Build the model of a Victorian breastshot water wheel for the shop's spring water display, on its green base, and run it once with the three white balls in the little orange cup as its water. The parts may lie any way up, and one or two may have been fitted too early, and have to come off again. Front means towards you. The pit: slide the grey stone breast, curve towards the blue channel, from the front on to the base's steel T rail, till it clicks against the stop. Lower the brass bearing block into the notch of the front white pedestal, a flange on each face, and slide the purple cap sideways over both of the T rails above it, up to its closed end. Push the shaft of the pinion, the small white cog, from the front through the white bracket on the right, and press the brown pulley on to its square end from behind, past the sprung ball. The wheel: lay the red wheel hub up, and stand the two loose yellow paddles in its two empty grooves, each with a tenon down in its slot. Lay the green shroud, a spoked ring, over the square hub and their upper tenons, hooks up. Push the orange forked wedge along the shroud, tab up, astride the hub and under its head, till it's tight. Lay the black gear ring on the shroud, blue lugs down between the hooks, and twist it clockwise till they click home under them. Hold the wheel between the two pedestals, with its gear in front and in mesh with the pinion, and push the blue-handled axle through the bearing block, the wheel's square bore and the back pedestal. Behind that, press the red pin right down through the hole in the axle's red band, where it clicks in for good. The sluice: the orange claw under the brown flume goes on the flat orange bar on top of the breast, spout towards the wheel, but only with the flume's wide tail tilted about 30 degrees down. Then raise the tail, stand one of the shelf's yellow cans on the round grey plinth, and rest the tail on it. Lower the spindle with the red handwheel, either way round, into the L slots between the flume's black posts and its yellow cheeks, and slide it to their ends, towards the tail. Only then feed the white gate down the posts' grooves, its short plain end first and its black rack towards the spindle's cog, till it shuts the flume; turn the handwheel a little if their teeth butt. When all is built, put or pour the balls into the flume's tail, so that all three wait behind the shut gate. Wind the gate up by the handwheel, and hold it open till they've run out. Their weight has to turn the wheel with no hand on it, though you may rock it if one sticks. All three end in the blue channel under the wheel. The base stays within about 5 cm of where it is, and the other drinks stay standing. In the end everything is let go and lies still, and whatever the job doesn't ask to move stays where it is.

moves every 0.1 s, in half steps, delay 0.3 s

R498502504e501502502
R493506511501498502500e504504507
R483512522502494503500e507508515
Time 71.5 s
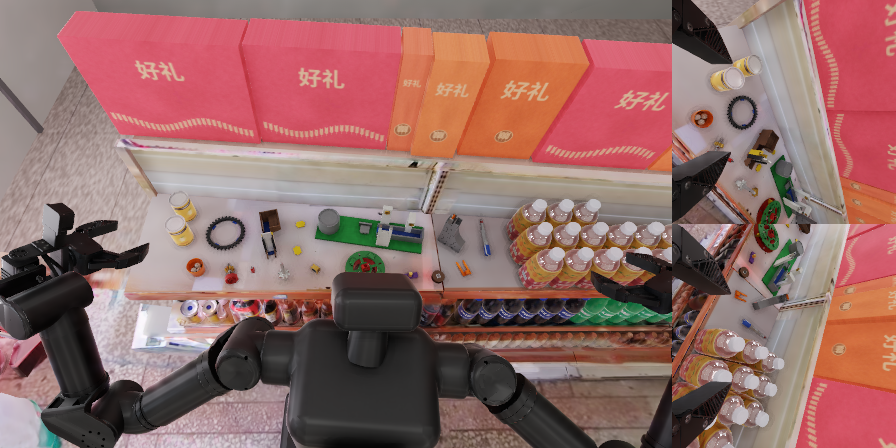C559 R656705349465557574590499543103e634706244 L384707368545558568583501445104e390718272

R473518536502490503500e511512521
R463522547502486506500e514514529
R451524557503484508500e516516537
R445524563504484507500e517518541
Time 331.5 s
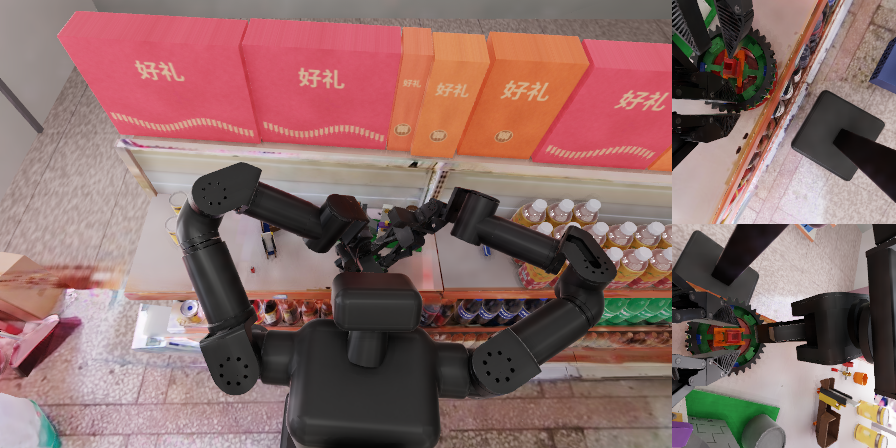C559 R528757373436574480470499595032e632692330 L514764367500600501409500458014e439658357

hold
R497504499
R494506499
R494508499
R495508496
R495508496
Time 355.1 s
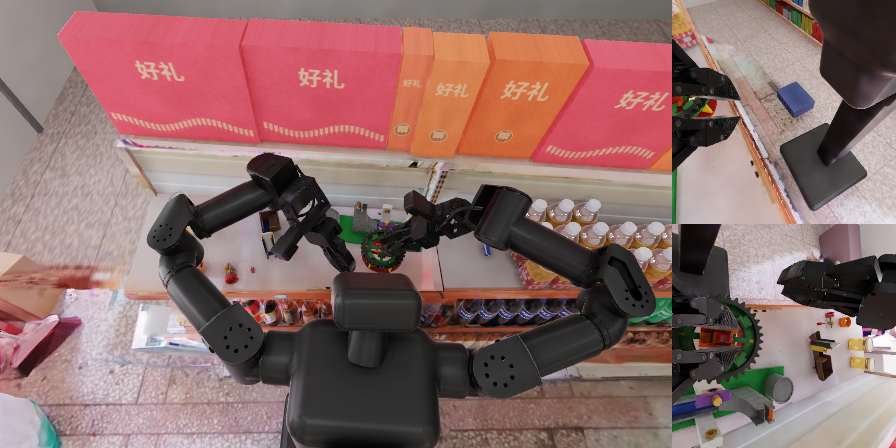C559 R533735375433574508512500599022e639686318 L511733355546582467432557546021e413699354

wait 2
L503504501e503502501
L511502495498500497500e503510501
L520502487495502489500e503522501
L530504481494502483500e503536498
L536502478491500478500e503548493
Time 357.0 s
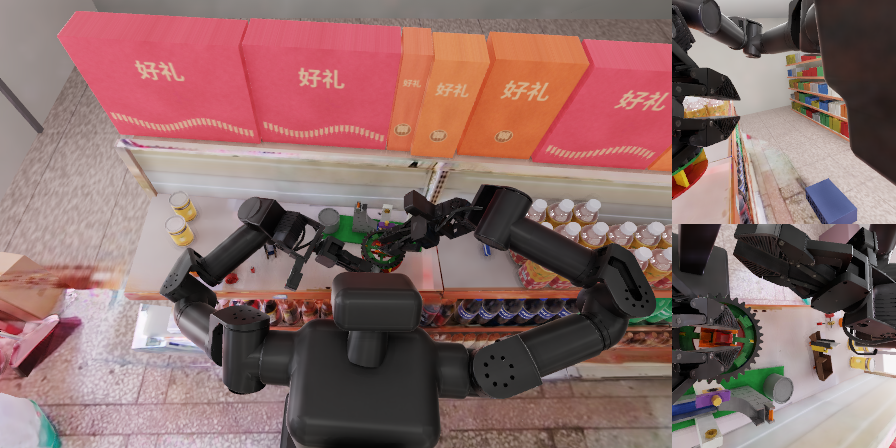C559 R533735375433574508512500599022e639686318 L531725347590525465482596522021e413735336

L470512516487476475500e491540407
L465518515487476480500e491530407
L463524512489476483500e492522408
L461526510491478486500e492514413
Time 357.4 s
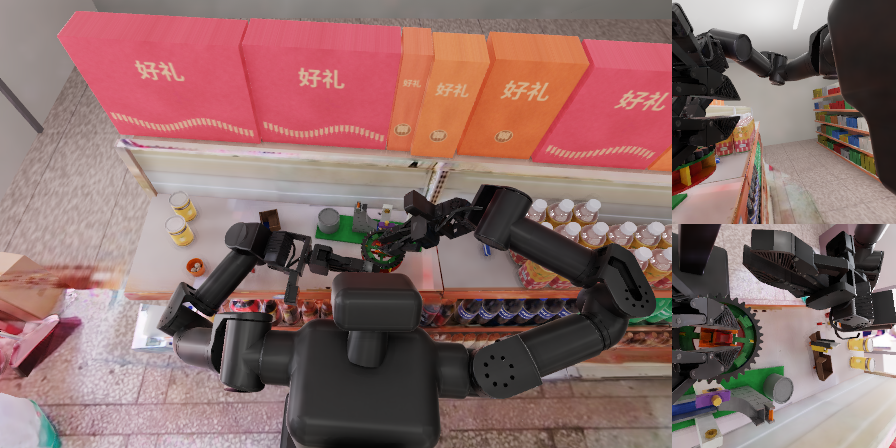C559 R533735375433574508512500599022e639686318 L528724351598501480502599513021e411746319

L462528507492480491500e493506422
L464528504494482494500e493500429
L468526501495486496500e495498439
L474522500495488496500e495496451
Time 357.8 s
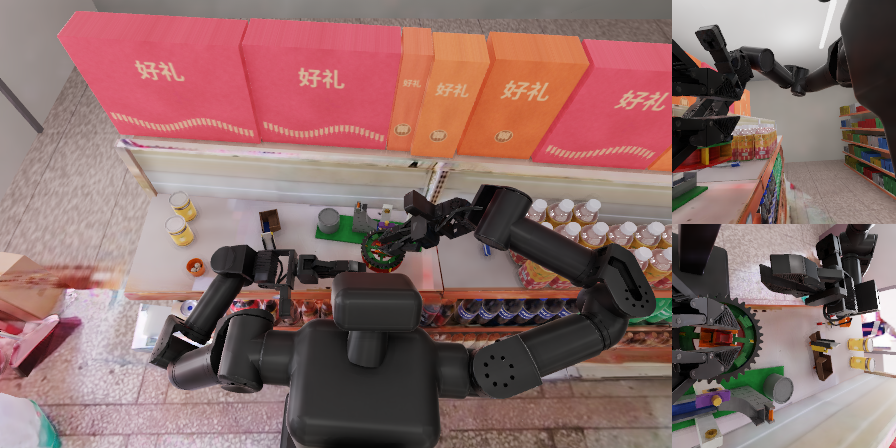C559 R533735375433574508512500599022e639686318 L520728354599488496512599509021e409750302

L480516498496492498500e496496464
L487510499e498498478
L496504500e501500490
hold
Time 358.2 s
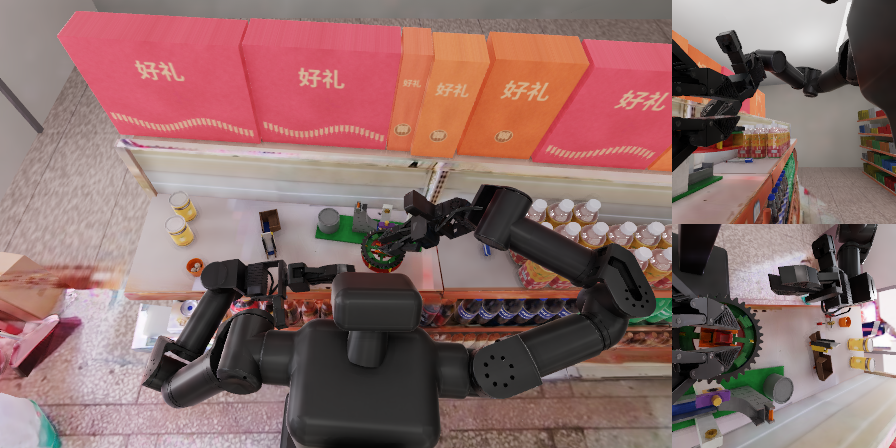C559 R533735375433574508512500599022e639686318 L514732354599485506514599508021e408750291

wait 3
L509508506498492501500e513510480
L528526522496476505500e538526448
L538536542492458510500e563536413
L525534555486446511500e581530392
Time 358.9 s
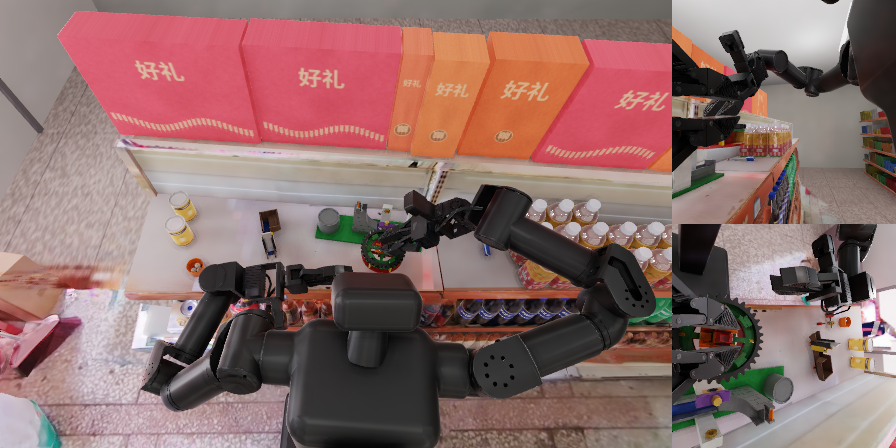C559 R533735375433574508512500599022e639686318 L513734354599486508514599507021e409750288

L503524553482446509500e580518395
L491512534486464504500e557506426
L493502511493486500500e526502467
L497500502
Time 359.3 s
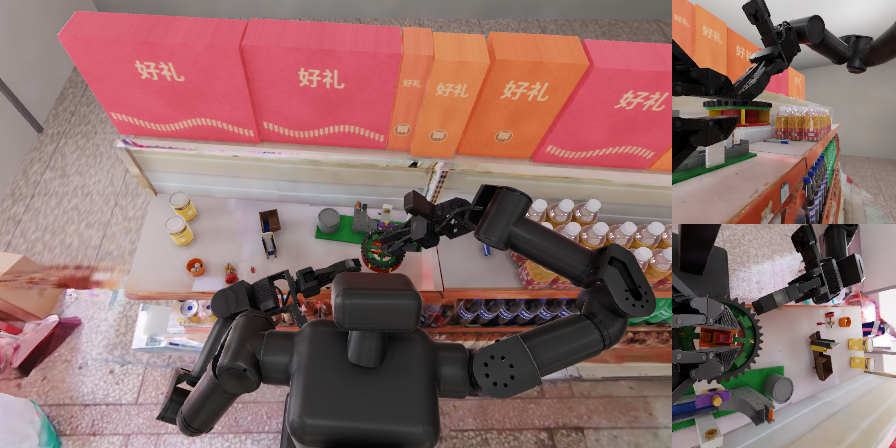C559 R533735375433574508512500599022e639686318 L518742365592497539502600503021e420755274

hold
hold
hold
hold
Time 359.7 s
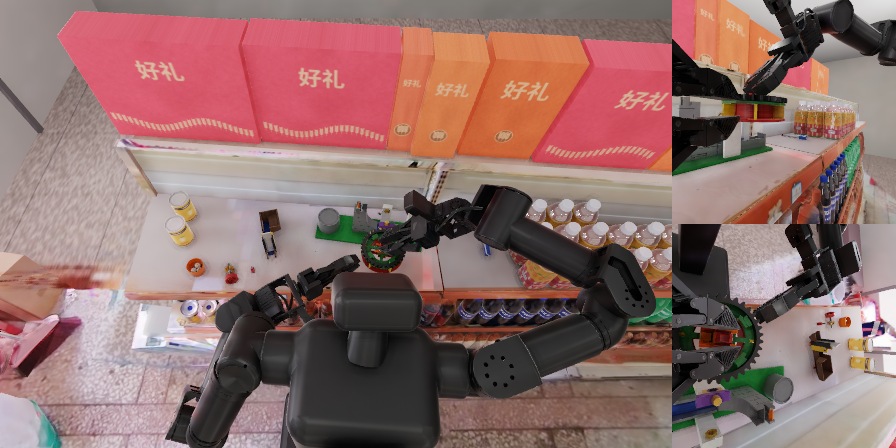C559 R533735375433574508512500599022e639686318 L517743368587500549501600499021e426756266

hold
L500498500502500499540
L500498500502500499540
L500502500500500500530
L498504501498500501511
L498504501
hold
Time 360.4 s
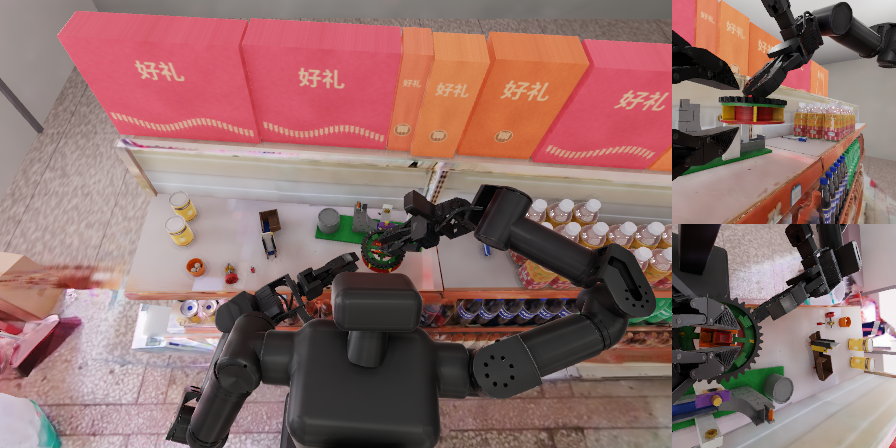C559 R533735375433574508512500599022e639686318 L517742368587499549502600500054e426756266

L500500500
hold
L505500504
L509500506503498501500
L511500507
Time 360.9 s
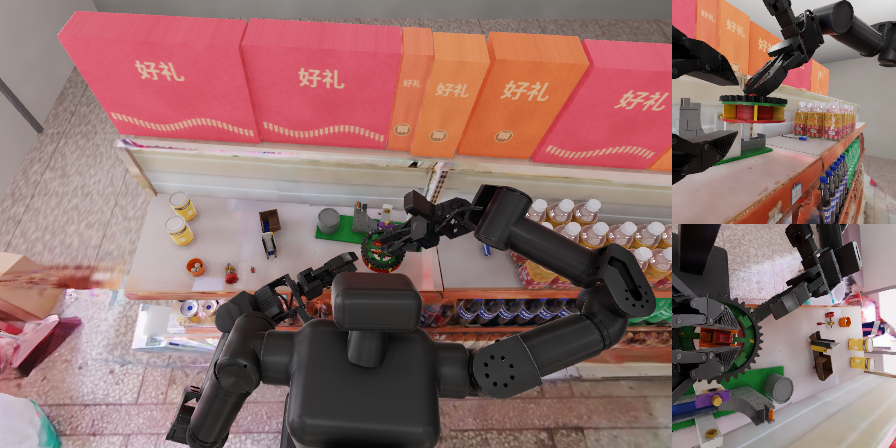C559 R533735375433574508512500599022e639686318 L517742368587499549501600499060e426756266

L511498507
L510498508
L509500506
L507502507
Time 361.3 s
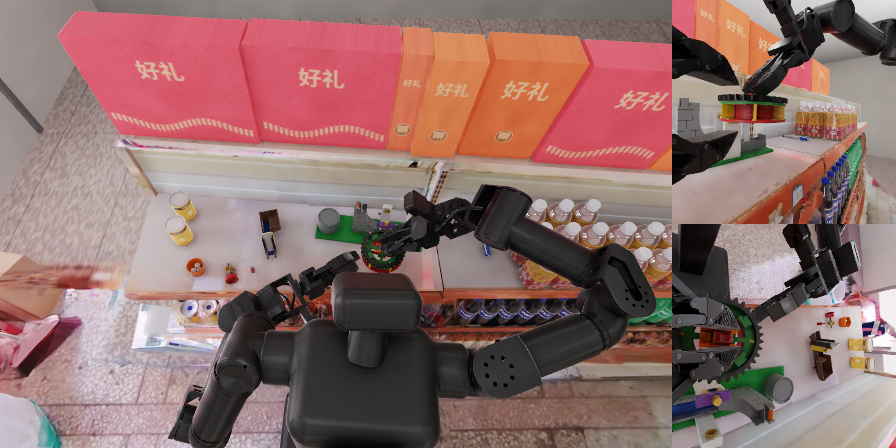C559 R533735375433574508512500599022e639686318 L519742369587499550501600500060e427757266

L506502506
L506502506
L506502506
L506502506
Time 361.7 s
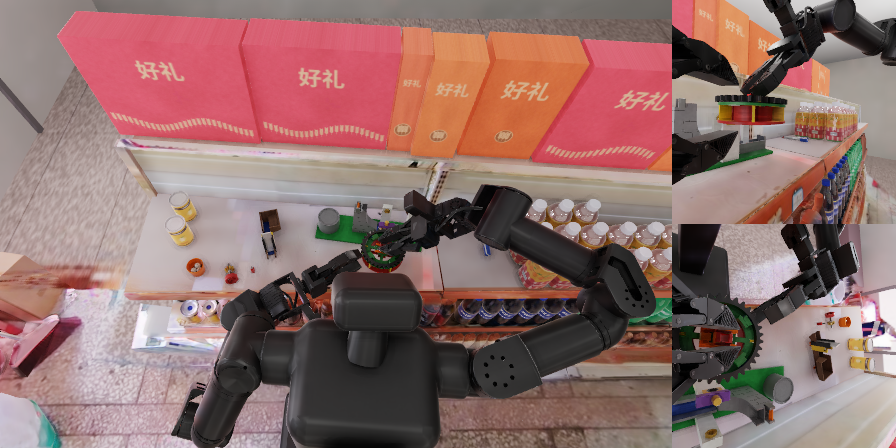C559 R533735375433574508512500599022e639686318 L520742370587499550502600500060e428758268

L506502506
L506502506501498502500
L506502506
L507500503
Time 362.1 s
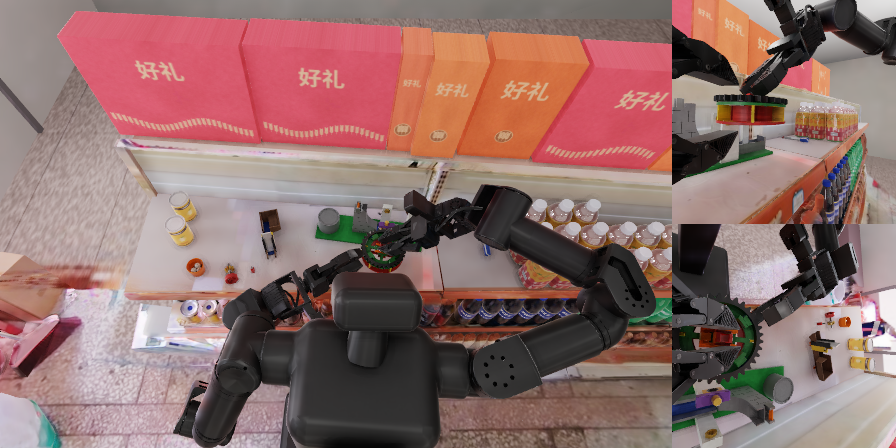C559 R533735375433574508512500599022e639686318 L521742371587499550502600500060e429759268

L508500505
L506500506
L505500504
L504502502501498502471
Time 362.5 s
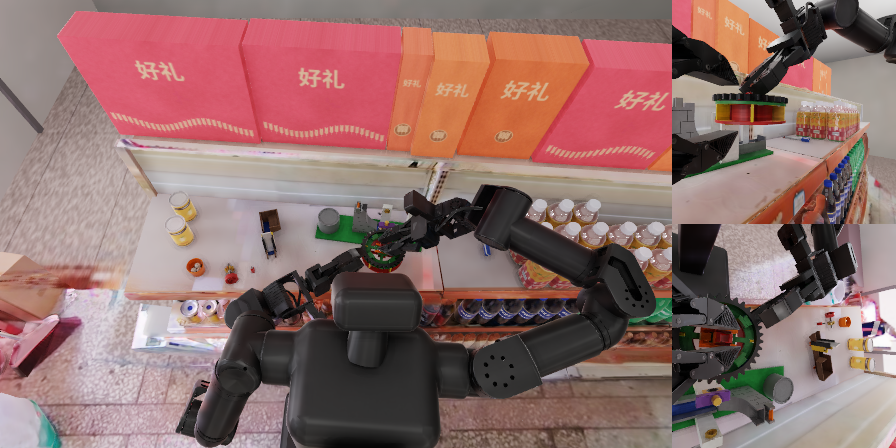C559 R533735375433574508512500599022e639686318 L522742371586499550501600500060e430759269

L502502503501498502471e492498503
L501500502500500500478e489496502
L501500497502502499490
L502500499502500499490
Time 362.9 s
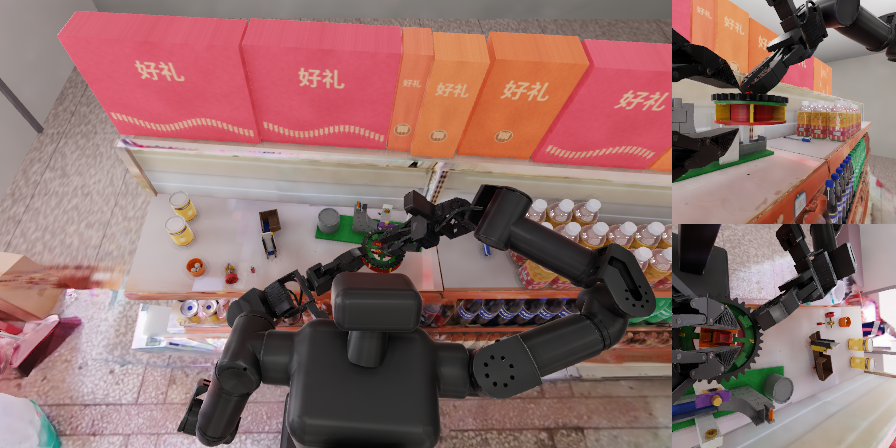C559 R533735375433574508512500599022e639686318 L523742372586499551501600500047e431760269

L502500499500500500490
hold
hold
hold
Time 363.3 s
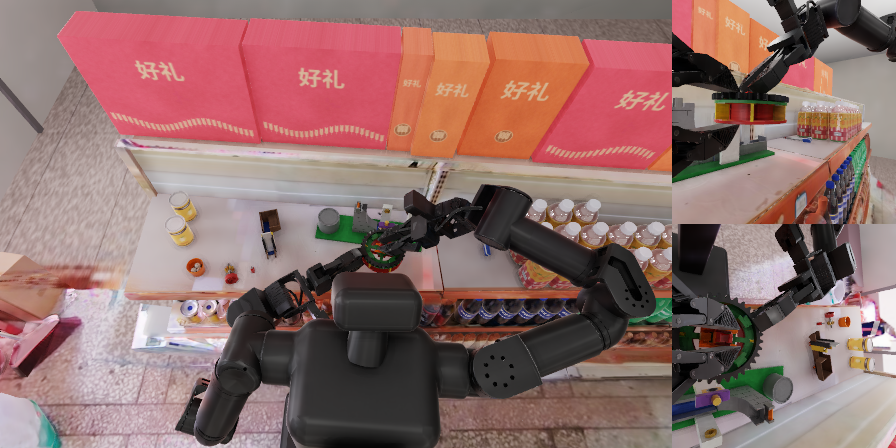C559 R533735375433574508512500599022e639686318 L523742372586499551501600501042e430759270

hold
R500500500500500500514
R500500500500500500511
R500500500500500500509
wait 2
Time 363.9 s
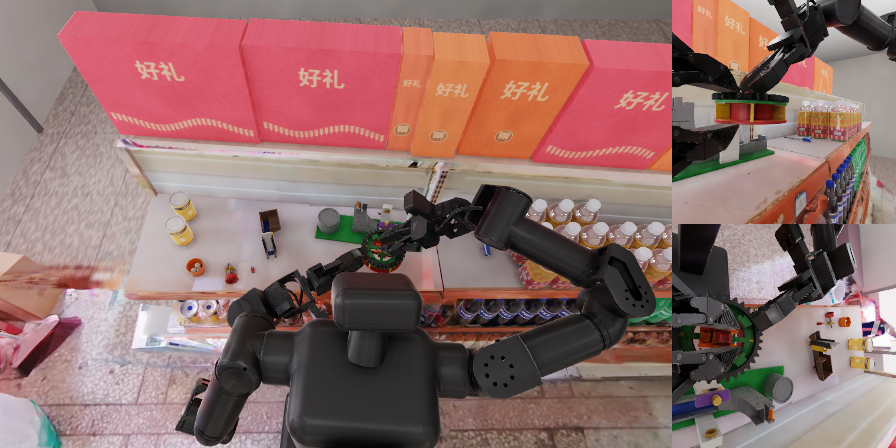C559 R533735375433574508512500599027e639686318 L523743372586499551501600500042e430759270

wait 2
R524474497
R546450494
R556432507
R552430512
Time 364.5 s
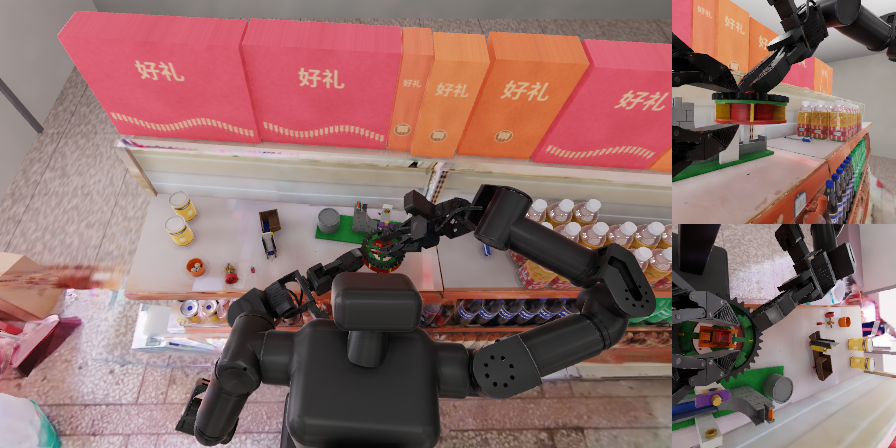C559 R534735375433574507511501599032e639685317 L523743372586499551501600500042e430759269

R531456511
R510484508
hold
hold
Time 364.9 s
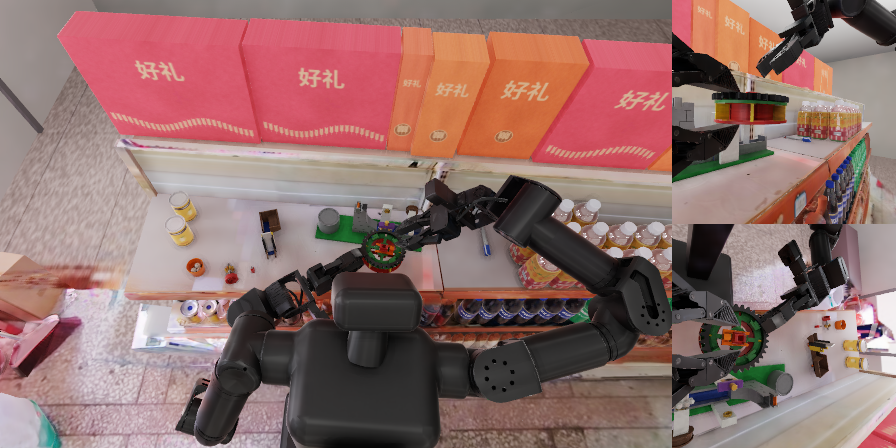C559 R544723375433574507511500599032e641683311 L523743372586499551501600500042e430759269

R503502505500502500500e502500499
R505506511497508502500e500498500
R508512523495516503500e500498500
R514520534493524504500e499494498
R521528544490530504500e499492498
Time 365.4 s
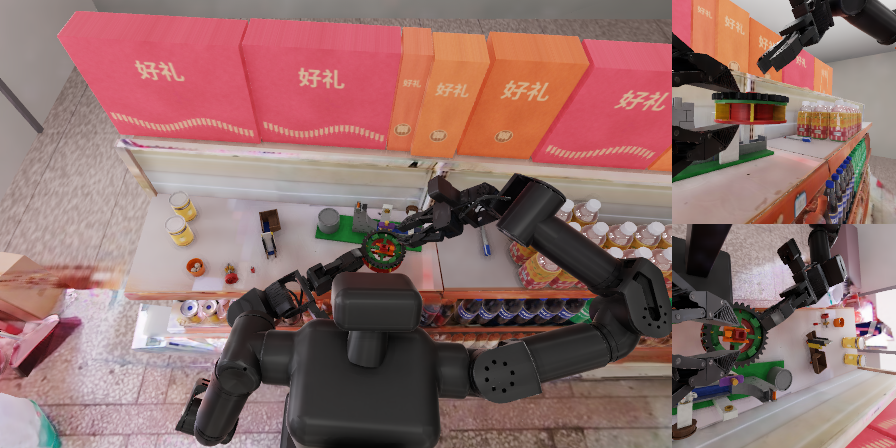C559 R544722376433574509513500599032e641683310 L523743372586499551501600500042e430759269

R532534551488536503500e498490501
R544542555486542500500e498490501
R559550555485546498500e499488498
R572556554483550496500e498488497
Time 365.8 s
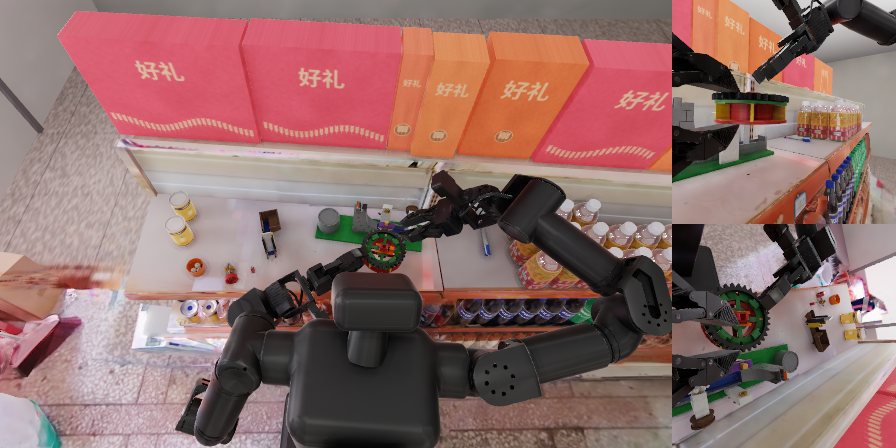C559 R547726383433572517531506595032e641682310 L523743372586499551501600500042e430759270

R589562550483552492500e500488496
R604566541481554488500e500488496
R614568527479556485500e498486494
R625568514478554483500e500486493
